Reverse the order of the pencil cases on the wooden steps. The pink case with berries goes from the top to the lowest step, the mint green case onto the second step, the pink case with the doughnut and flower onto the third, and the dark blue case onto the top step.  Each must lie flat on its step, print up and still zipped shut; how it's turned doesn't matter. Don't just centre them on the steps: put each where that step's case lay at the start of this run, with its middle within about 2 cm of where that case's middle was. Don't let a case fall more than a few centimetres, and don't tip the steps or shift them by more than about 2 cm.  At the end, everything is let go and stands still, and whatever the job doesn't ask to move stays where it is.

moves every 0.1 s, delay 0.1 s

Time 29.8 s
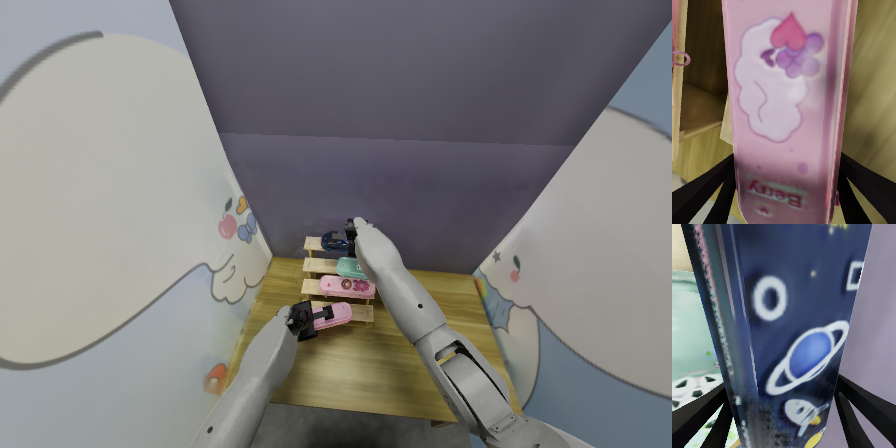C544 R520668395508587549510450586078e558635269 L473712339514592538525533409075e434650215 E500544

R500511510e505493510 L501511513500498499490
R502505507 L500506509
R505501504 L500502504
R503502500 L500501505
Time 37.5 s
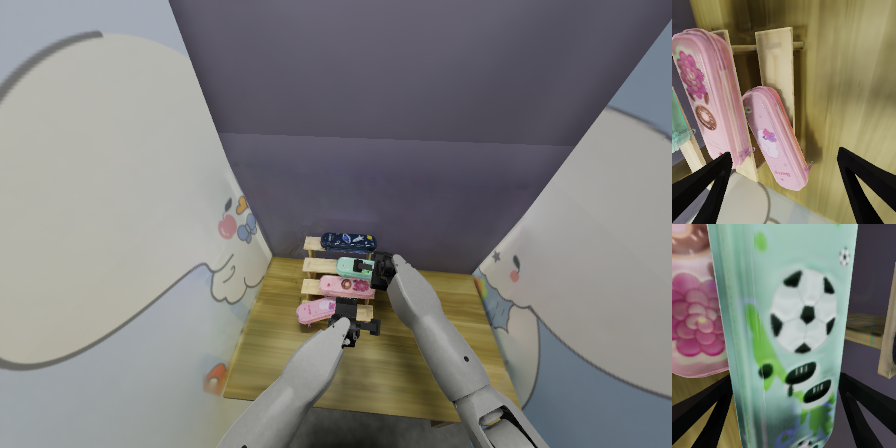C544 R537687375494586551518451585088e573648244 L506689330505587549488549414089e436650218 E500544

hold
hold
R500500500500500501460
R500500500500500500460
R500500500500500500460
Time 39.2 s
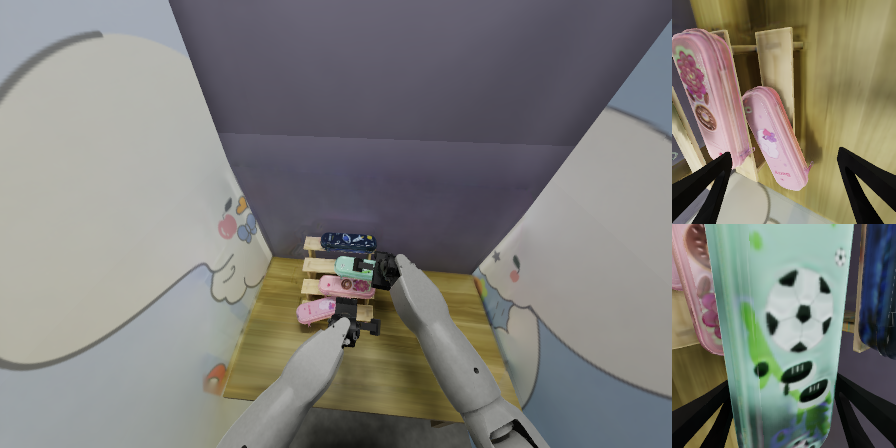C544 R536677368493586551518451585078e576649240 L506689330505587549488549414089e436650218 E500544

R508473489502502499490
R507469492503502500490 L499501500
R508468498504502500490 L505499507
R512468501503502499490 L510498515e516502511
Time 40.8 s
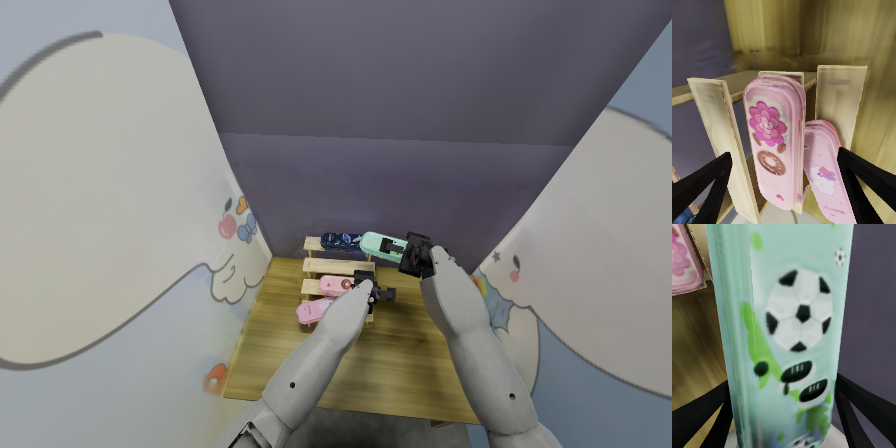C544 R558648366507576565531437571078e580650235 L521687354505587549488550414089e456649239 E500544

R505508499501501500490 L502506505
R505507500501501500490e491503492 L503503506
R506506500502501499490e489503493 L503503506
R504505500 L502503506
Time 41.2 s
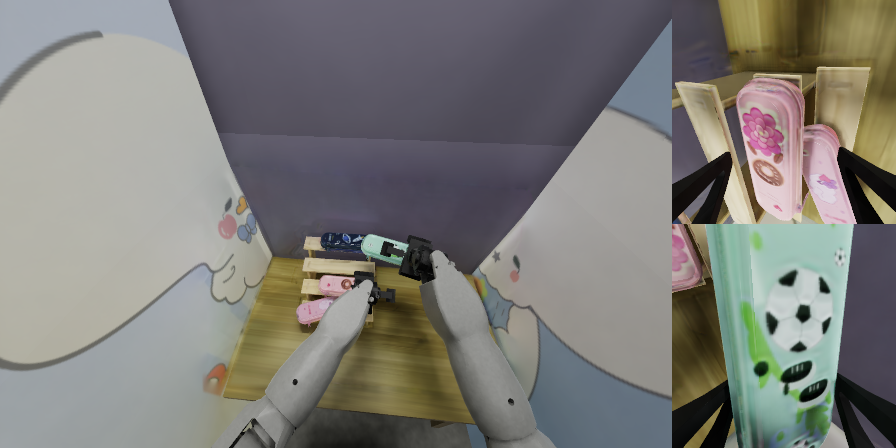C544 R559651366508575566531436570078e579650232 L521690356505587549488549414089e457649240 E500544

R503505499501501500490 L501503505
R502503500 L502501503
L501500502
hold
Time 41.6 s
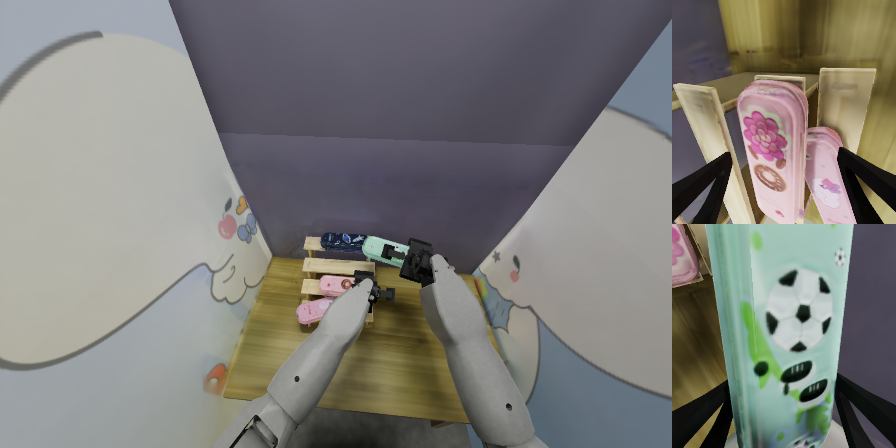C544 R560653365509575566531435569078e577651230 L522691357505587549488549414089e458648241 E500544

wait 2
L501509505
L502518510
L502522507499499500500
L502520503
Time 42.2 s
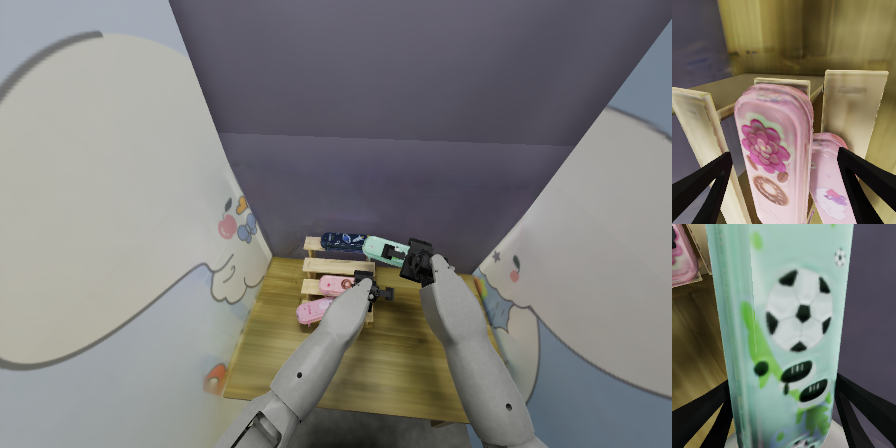C544 R560653365509574566531435569078e577651230 L522696360505587549488549414089e459648242 E500544

L501517500
L501517499
L500511498
L499508497
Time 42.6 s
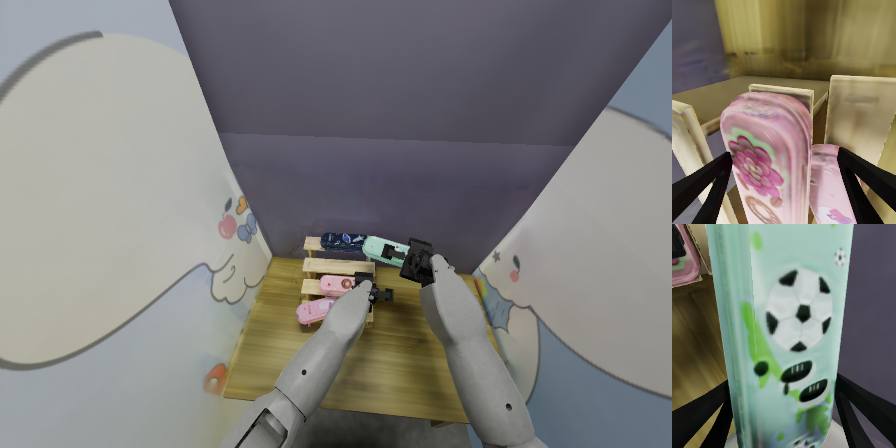C544 R560653365509574566532435569078e577651230 L523700362505586551489551415089e461648242 E500544

L498508490
L497508485
L497507481
L496507479
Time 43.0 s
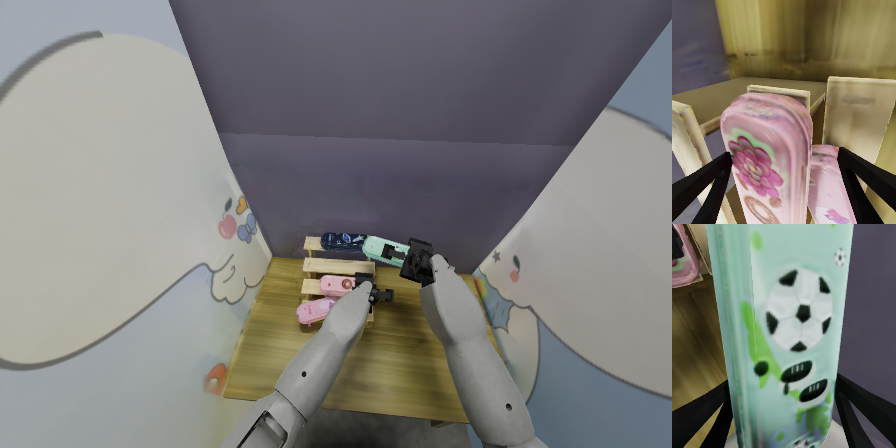C544 R560653365509574566532435569078e577651230 L523700360506586551489551415090e461648241 E500544

L496507479
L496507479
L497507484
L497507490
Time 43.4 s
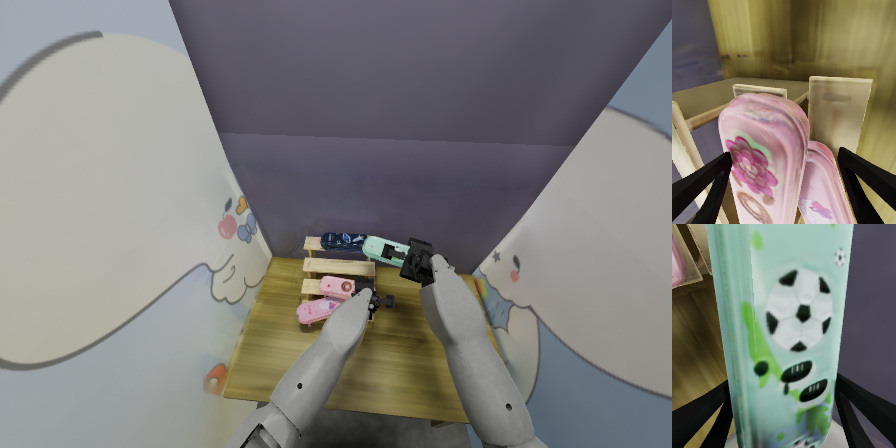C544 R560653365509574566532435569078e577651230 L522700355506586551489551415090e459650237 E500544

L497497493
L498488494
L497481499500501501500
L497477506502503501500
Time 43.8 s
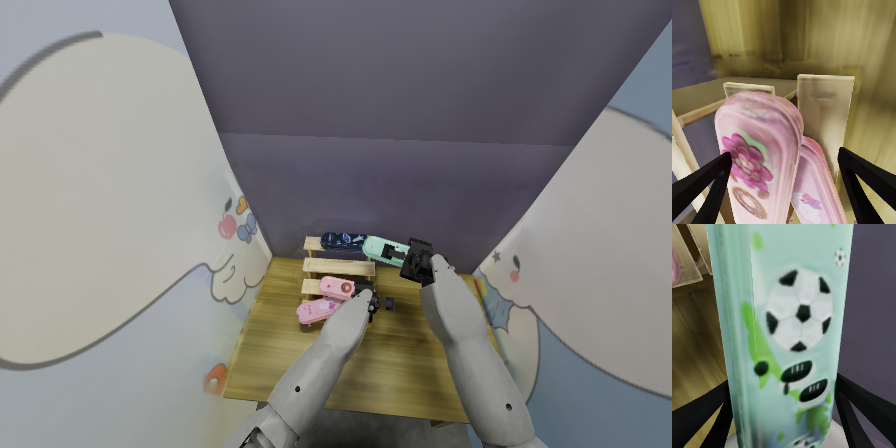C544 R560653365509574566532435569078e577651230 L522698352506588548488548413090e458650237 E500544

L496484509501505500500
L496491512501505500500
L496496510501505500500
L496497509501505500500
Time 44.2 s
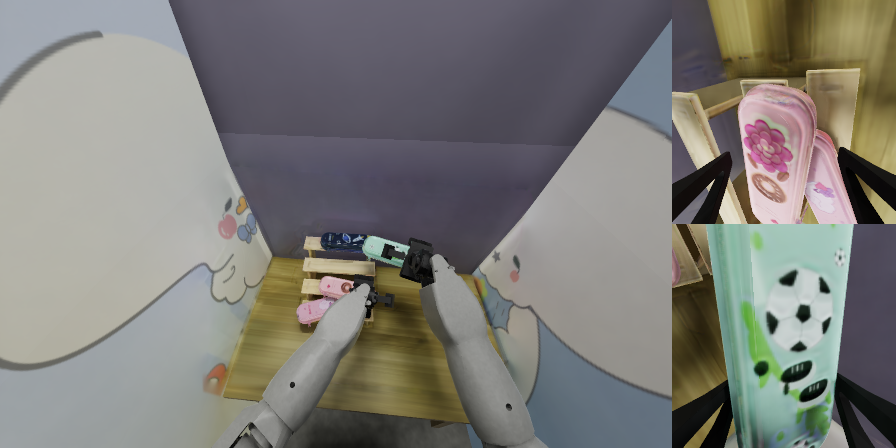C544 R560653365509574566532435569078e577651230 L521694354508587548483549414090e455649239 E500544

L495498509501505500500
L495498509501503501500
L497497506
L499497503
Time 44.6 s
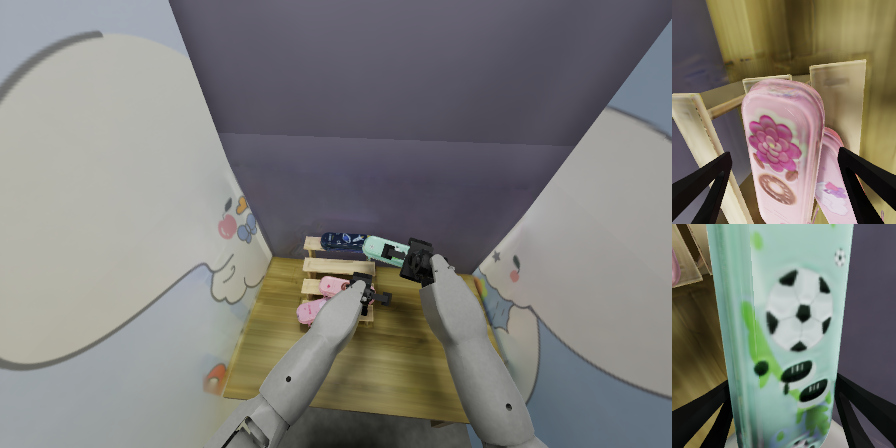C544 R560653365509574566532435569078e577651230 L520694356510587547478549415090e453648241 E500544

L500498502
L501498502
L500498502
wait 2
L502506504
L503511507501501500500
L502511506
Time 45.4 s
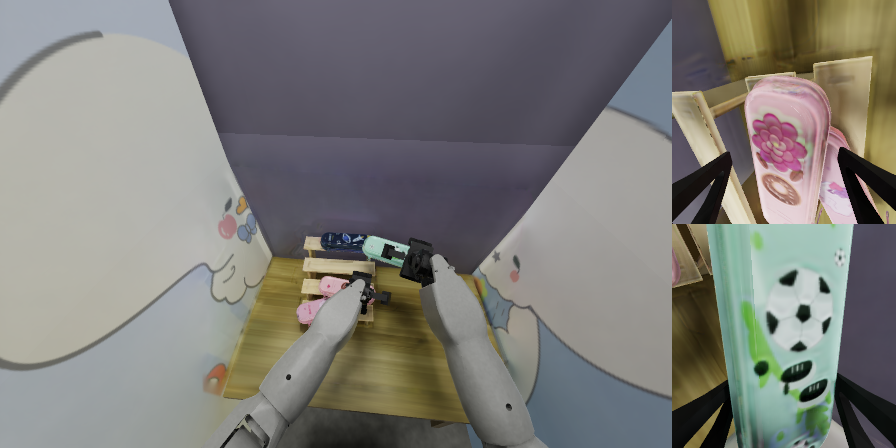C544 R560653365509574566532435569078e577651230 L520695358510587548478549416090e453648241 E500544

L504509504
L504507505
L503507505
L502504503
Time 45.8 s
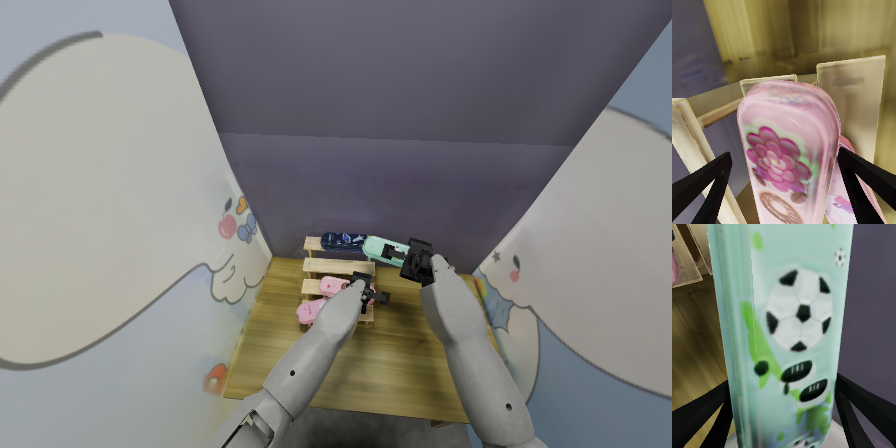C544 R560653365509574566532435569078e577651230 L520698360510587548477549416090e455648243 E500544

L502504502
L502505503
L502507504
L502506503
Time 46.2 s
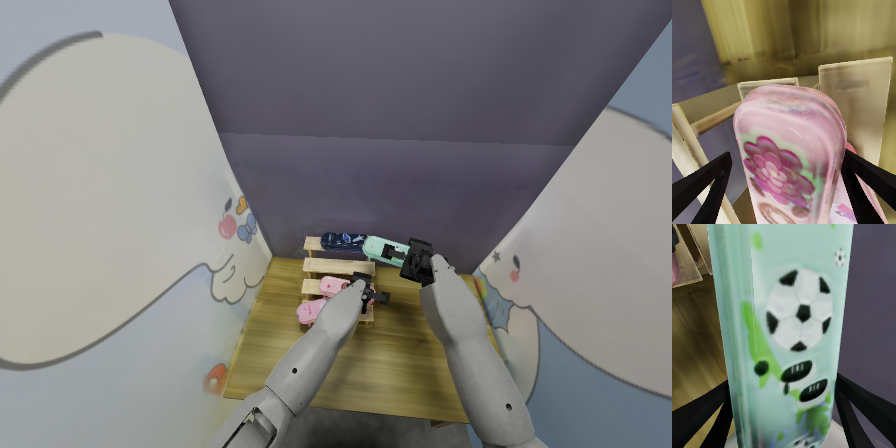C544 R560653365509574566532435569078e577651230 L520700361510587548477549416090e456648243 E500544

L501503502
hold
hold
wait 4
L501500500500500500460
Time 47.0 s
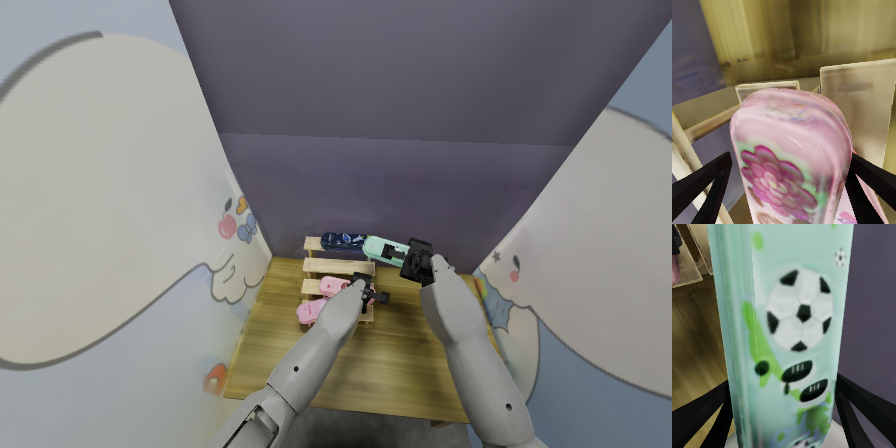C544 R560653365509574566532435569078e577651230 L521701362510587548477549416090e457647244 E500544

L501500500500500500460
L500500500500500500460
L500499500500500500460
L500499500500500500460
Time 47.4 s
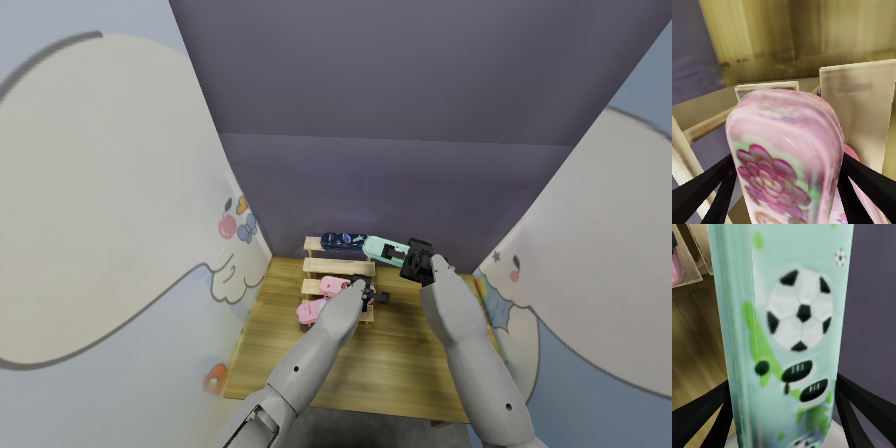C544 R560653365509574566532435569078e577651230 L521702362510587548477549416078e457648244 E500544

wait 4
R511508493499500500490 L500491492
R521515486497500501490 L499482483
R526523481496500501490 L498474479
R525530478495499500490 L492475478
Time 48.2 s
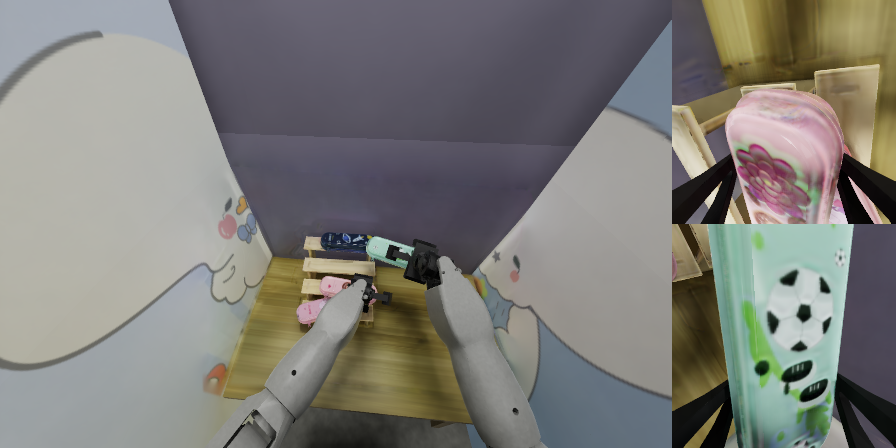C544 R565654363508575566533436569078e578651227 L522696358511587548477549416078e455648242 E500544

R520528479495499501490 L490480478
R506528480495499501490 L480483489
R496529481495499501490 L470484499
R489530481495499501490 L463483505
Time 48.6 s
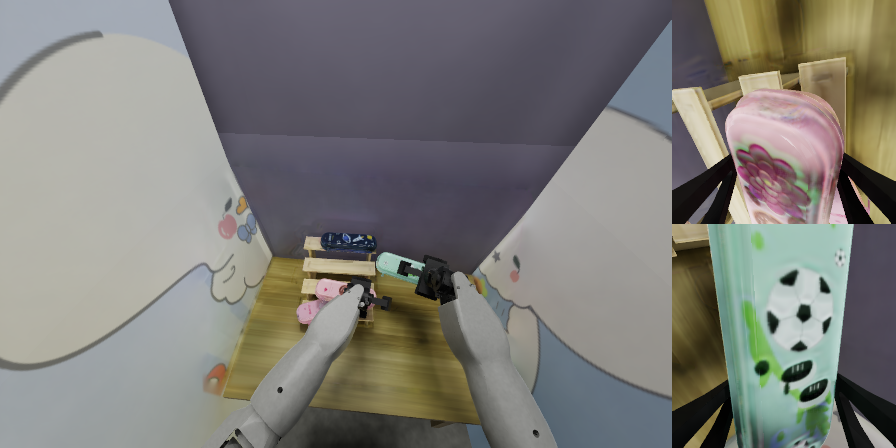C544 R572665355507579561533441573078e582652219 L517689351512588547477548415078e448649237 E500544

R490522487497499501490 L472488506
R482516491498499501490 L475491505
R474515493497499501490 L474491505
R468515493497499501490 L468487507
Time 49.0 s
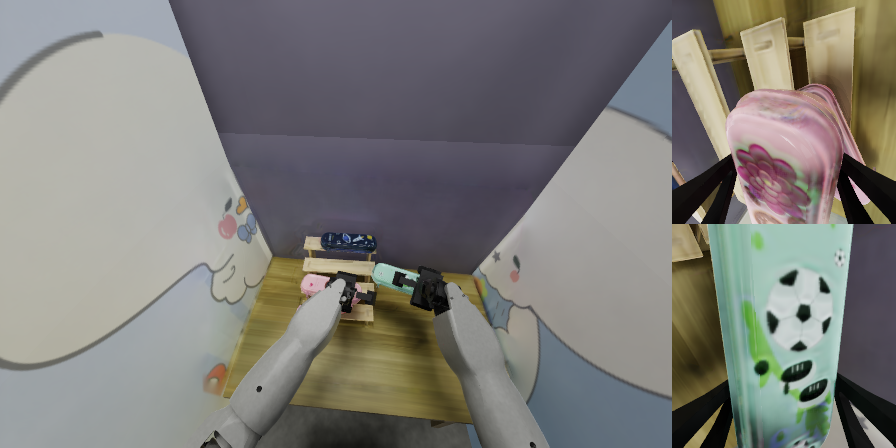C544 R567673350506581558533444576078e580653214 L506685353511587547477549416078e441648237 E500544

R477510495 L471490508
R478508497 L470491508
R475508498499501500490 L471490507
R469510498498500500490 L469487508
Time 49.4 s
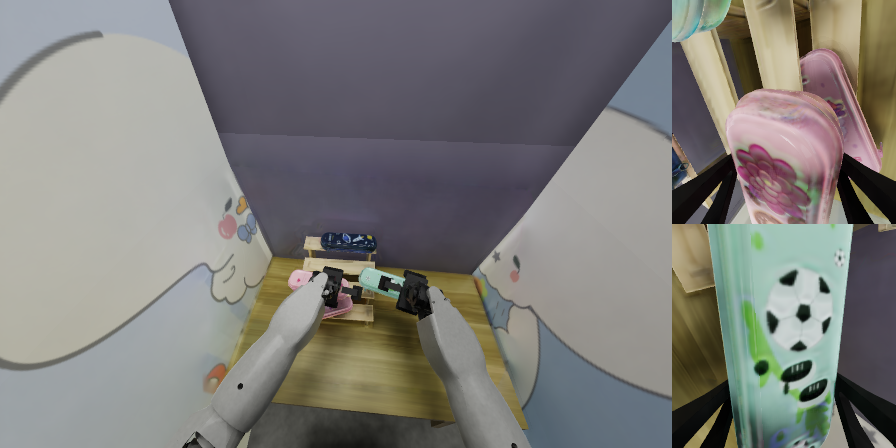C544 R557676349505582557533445577078e575653214 L494682356510587547477549416078e434646237 E500544

R473507498 L473489508
R475505499498500501490 L472489508500499501490
R475506499 L473486509
R469508499499500501490 L470481512
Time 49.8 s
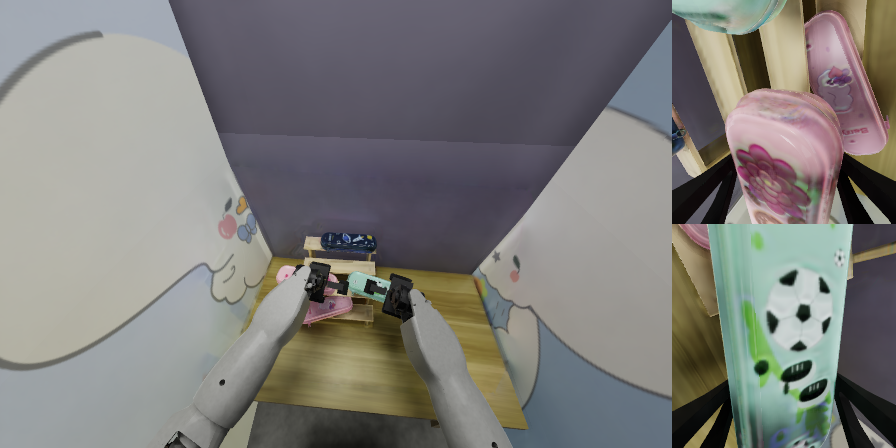C544 R546679347504584555533447578078e569653214 L484678358510588547478548415078e428644238 E500544

R474507498 L475484511
R472507498498499501490 L485479512
R470508498e478499502 L496472514500499500490
R467509498498500500490e476498502 L502465518
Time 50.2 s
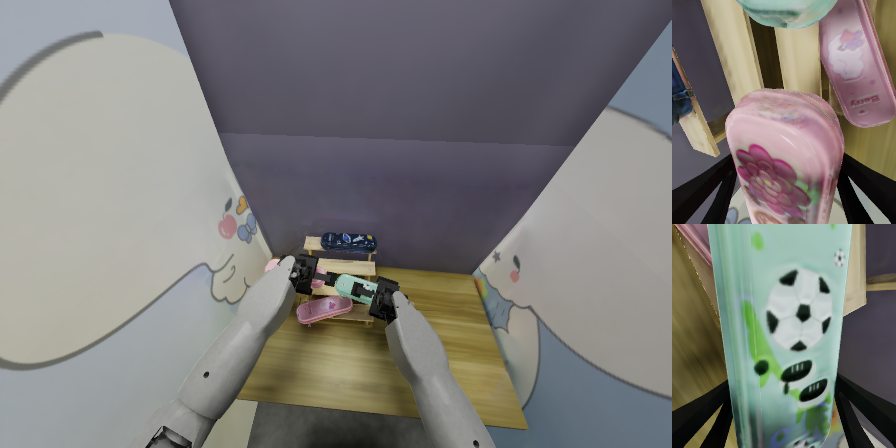C544 R535682346503584553533449579078e563653214 L474672362509588546478547414078e424642241 E500544

R464511498 L514465518
R467512500 L522471513
R477510503499500501490 L526477509
R482508503 L525483507
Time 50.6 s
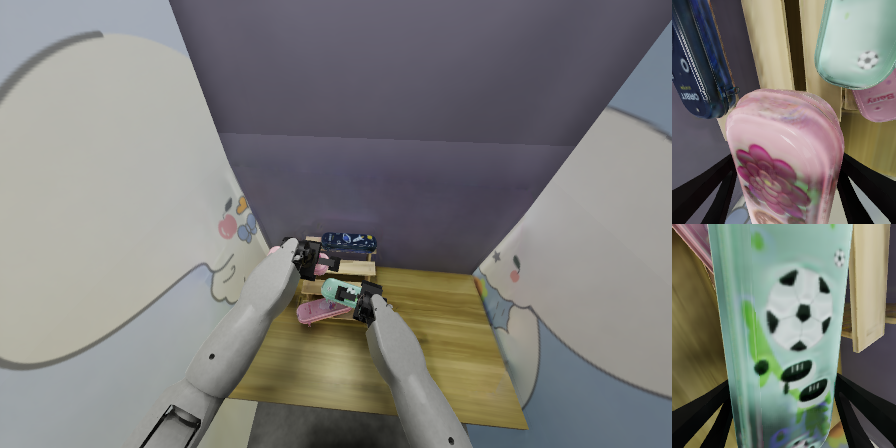C544 R523687345502586552533451581078e556653215 L479661368510588547479548415078e427640248 E500544

R489507507 L519486506
R495509508 L513489506
R497508508 L510491505
R497507506 L508494503
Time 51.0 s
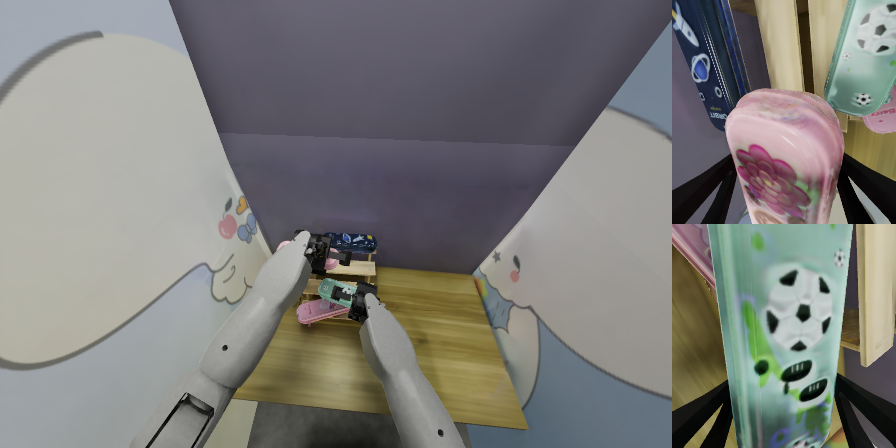C544 R520690348503586551533451580078e553652217 L487656370511588547479548415078e431640253 E500544

R497505506e504500509 L508495502
R498504506e505500509 L507496502
R500503506 L507495503
R501505505 L506494503
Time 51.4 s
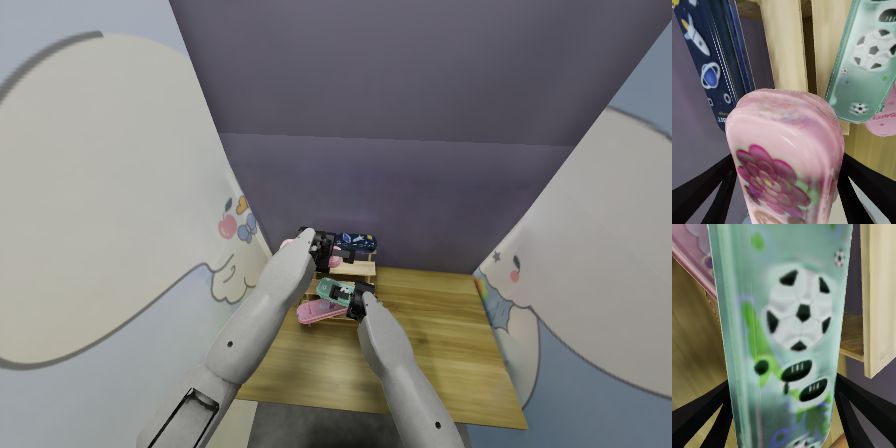C544 R519692350502586552533451580078e553652219 L489654370511588547479548415078e433639254 E500544

R499505503 L505495502
R499503502 L503497501
L501499501
hold
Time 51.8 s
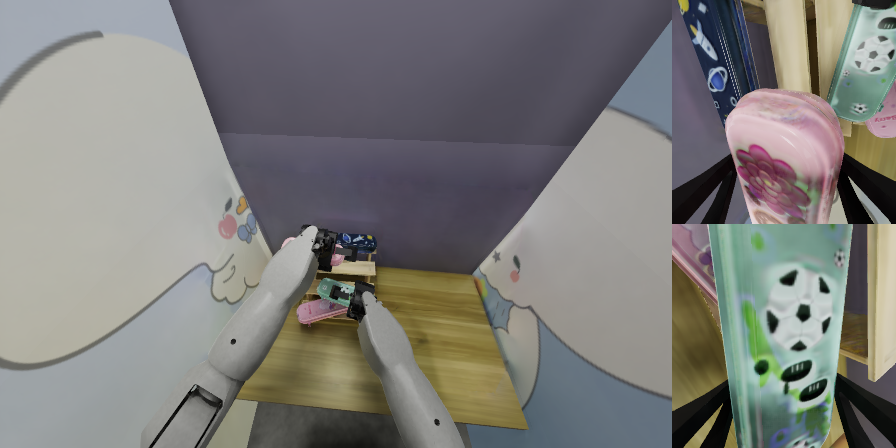C544 R519694350503586551533451581078e553652220 L491653371511588547479548415078e434639256 E500544

hold
hold
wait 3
R501505505
R501509509
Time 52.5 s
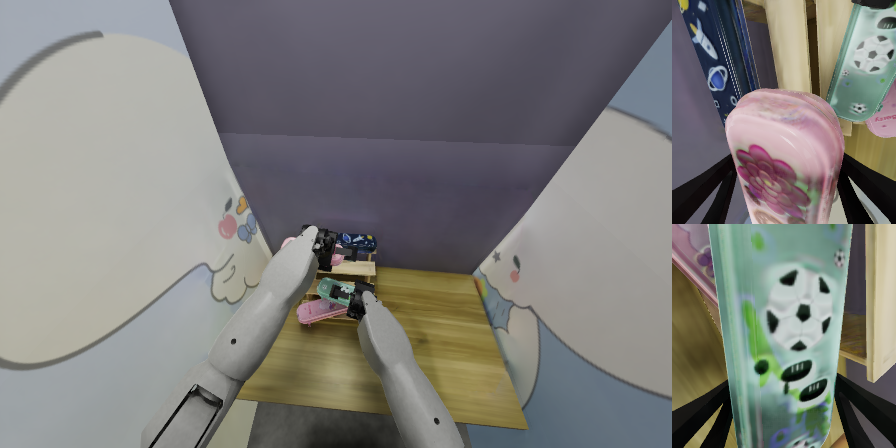C544 R519694351502586551533451581078e553652221 L491653371510588547479548415078e434639256 E500544

R503511513
R501511513
R500510513501499500490e505499512
R500509512e507499512
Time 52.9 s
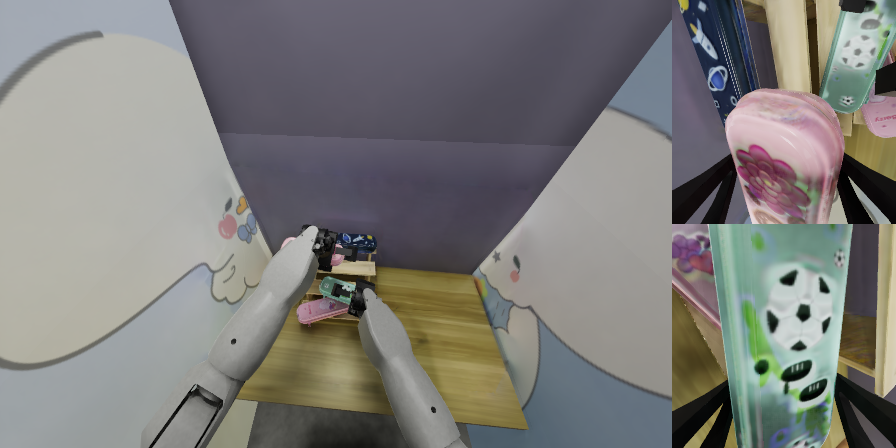C544 R520699355503586551533451580078e552651224 L491653371510588547479548415078e434639256 E500544

R502506508
R503502504
hold
R500501504
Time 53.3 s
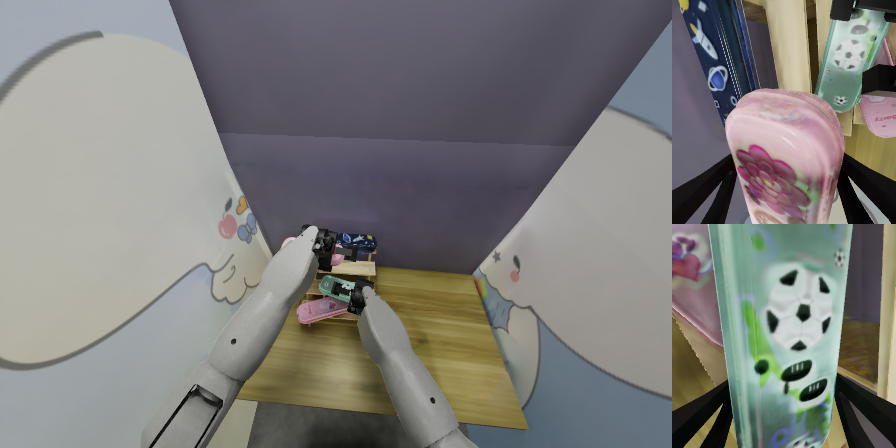C544 R520701358502585552532450580078e554651227 L491653371510588547479548415078e434639256 E500544

R500502507
R501501509
R501500509
R500501508e506499509
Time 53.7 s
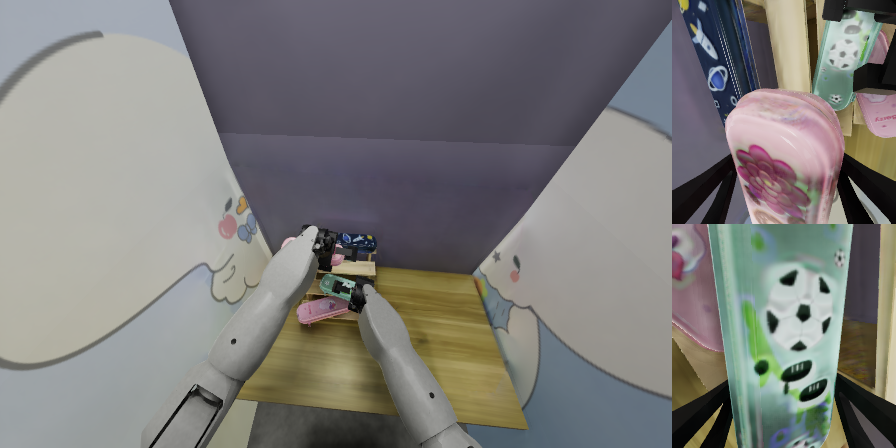C544 R521701360503585552532450580078e554651229 L491653371510588547479548415078e434639256 E500544

R500501508e506499510
R502500507
R502501504
hold
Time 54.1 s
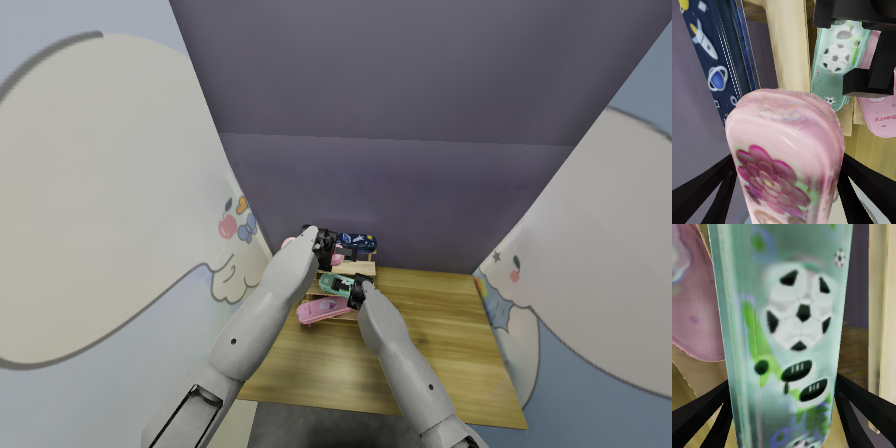C544 R520701363502585552532450581078e555650232 L491653371510588547479548415078e434639256 E500544

hold
hold
hold
R501501499500500500514
R501501498500500500512 L499500500
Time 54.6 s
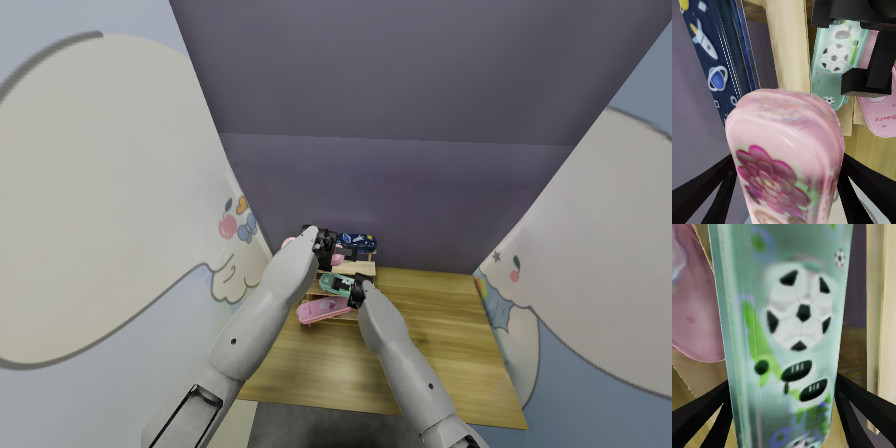C544 R520701363502585552532450580078e555650232 L491653371510588547479548415078e434639256 E500544

R500502498500500500511
R499502498
R498493494
R496484490
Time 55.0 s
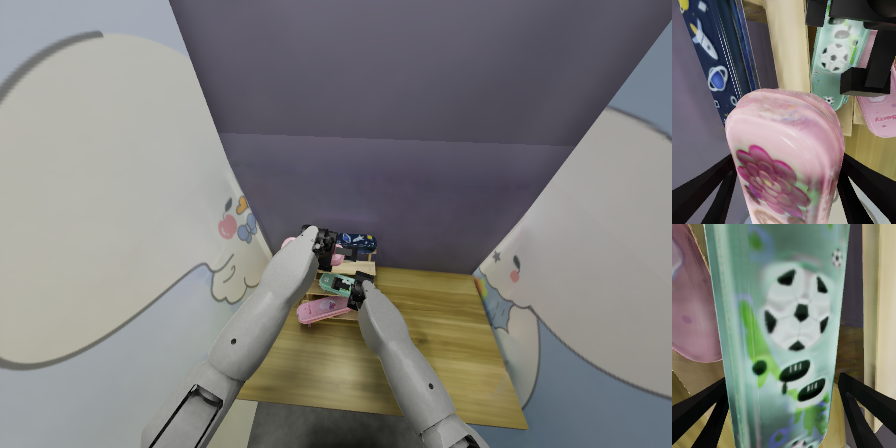C544 R520701363502585553532450580088e555650232 L491653371510588547479548415078e434639256 E500544

R496477487 L502484493
R495478484 L506468486
R501476475 L517457480
R507473467500499499500 L524456480e495491513
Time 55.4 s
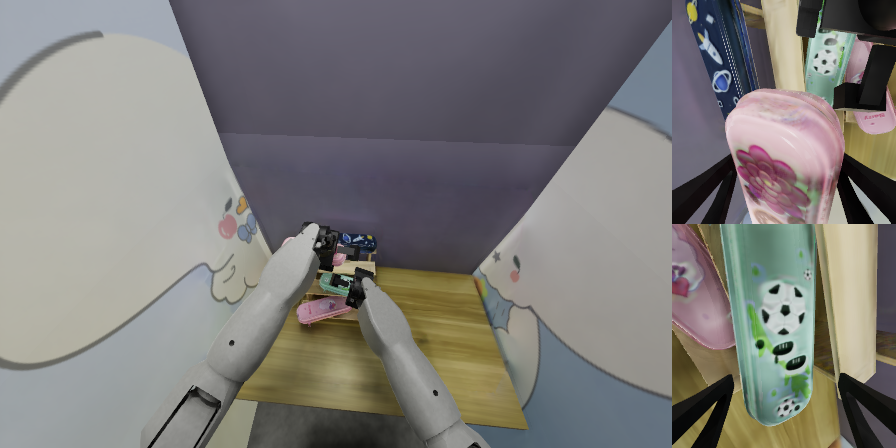C544 R518690360502585553533449580088e557651229 L493647367510588546479547414078e434639256 E500544

R520485468500499498500 L530480485e500494511
R530501471499498497500e514505467 L530501492
R533509472499498497500e511504465 L527513498
R522508478 L520512497
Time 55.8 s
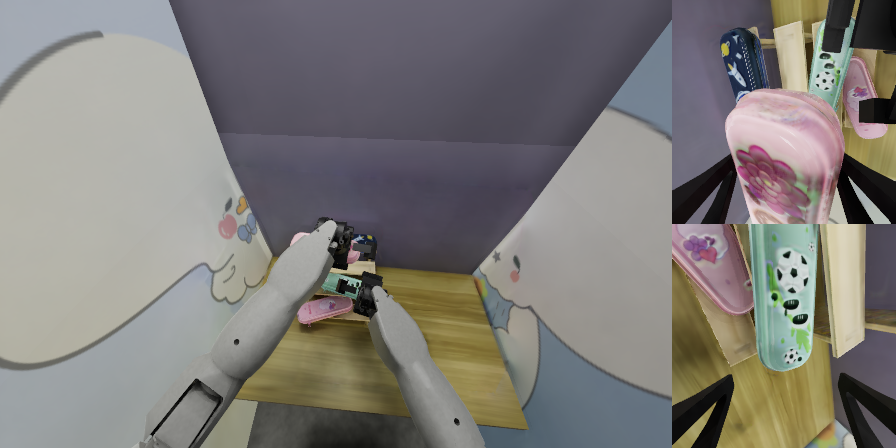C544 R527684350503584554530448580088e563653221 L503639362510587548479549416078e435637260 E500544

R517507477 L523516497e508501502
R523507476499498499500 L523520500e508501502
R529504475500498498500e513500469 L523525502
R524507480e505500475 L516517501
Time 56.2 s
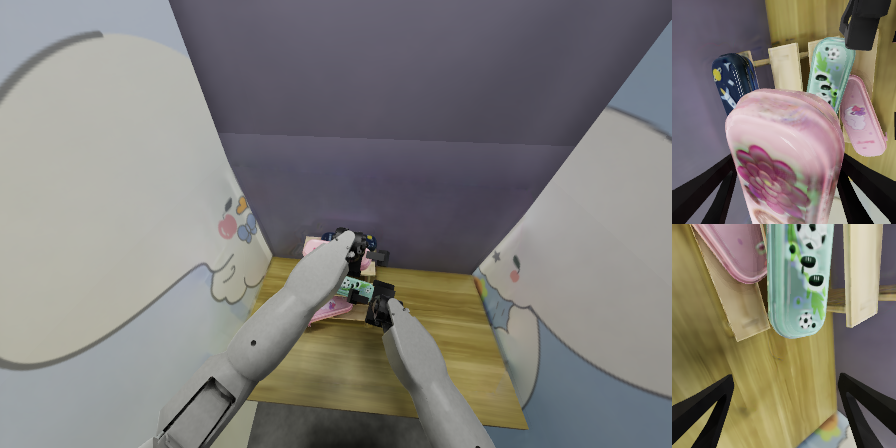C544 R535685343502584555528447580088e568653211 L512647361510587548478549415078e439638260 E500544

R521509478498499498500 L519517500
R518506475499497499500 L522521500
R527504474 L526527500
R524506480 L519519498
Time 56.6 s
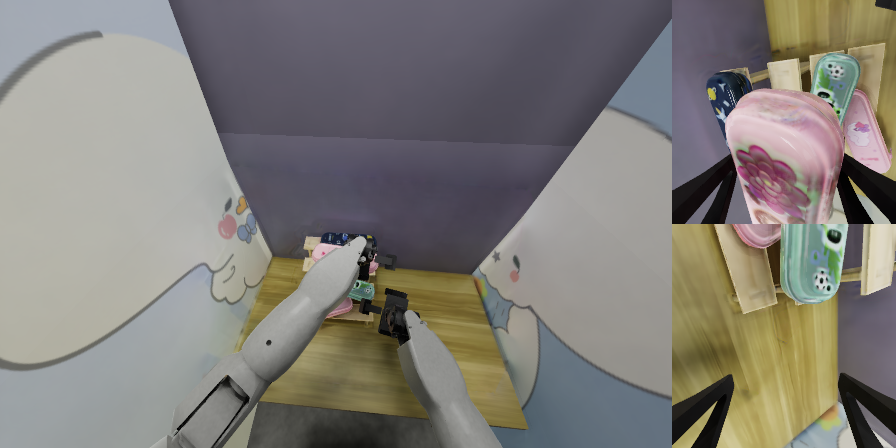C544 R544685336503583555526446580088e572653203 L519654363510587548479549416078e444639260 E500544

R522508479498498498500 L519518498e511501500
R524504478499497498500 L522520501e514501501
R530500476500497498500 L524523504
R525503481 L518516500
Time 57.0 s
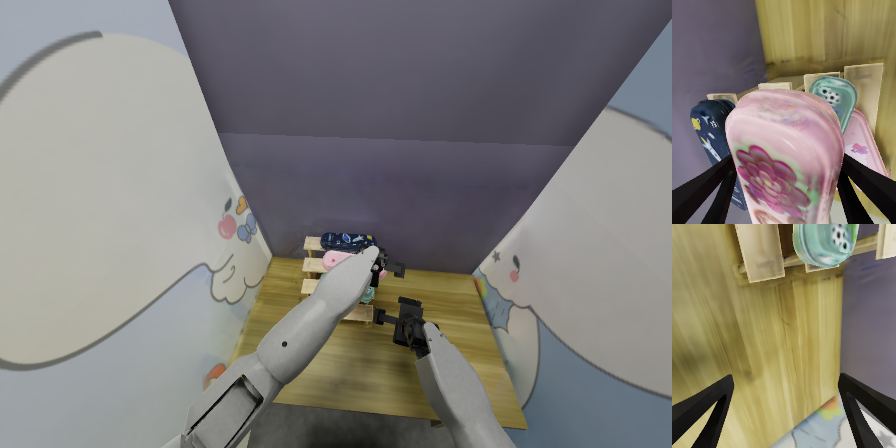C544 R554686329504583555523446581088e579652195 L527663363510587548479549415078e450640259 E500544

R522500485499497497500 L518515500
R523491489500496496500 L517519504
R526486491501496496500 L516523506
R526491492500498496500 L514517503
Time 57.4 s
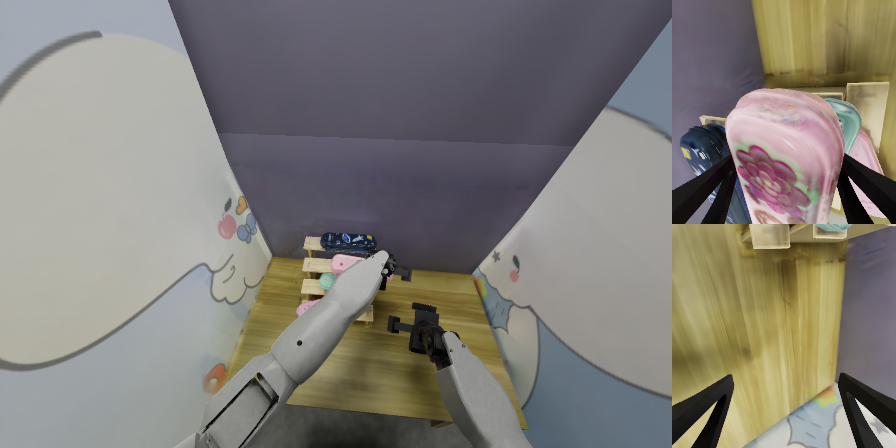C544 R564684325505583556518444581088e587650190 L533671364510587548479549415078e456641259 E500544

R516494493499497497500 L510511504
R509493497499497498500 L506507507
R508491500500497499500 L504507507
R507493500499498499500 L503506506
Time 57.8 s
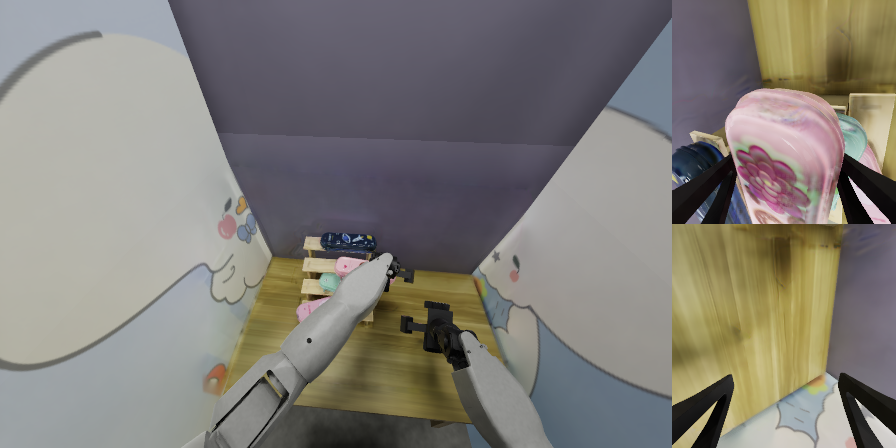C544 R571680324507582557514443581088e593648189 L537675366510588547479548415078e460641259 E500544

R508494499499499498500 L502504505
R506495499500499498500 L502502505
R505494500 L502502505
R505495500500498499500 L502503505
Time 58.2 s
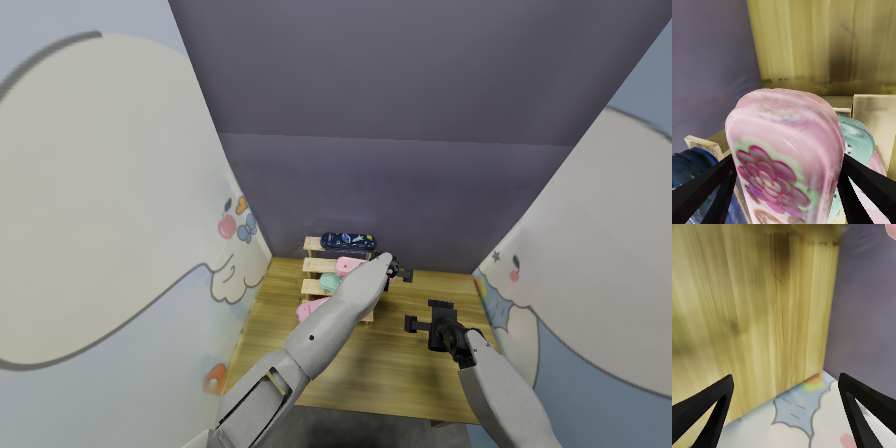C544 R573678324507582557512443581089e596648189 L537678368509588547479548415078e461640260 E500544

R505495500 L503503504
R504497500 L503501503
R502499500 L502499502
L502499501
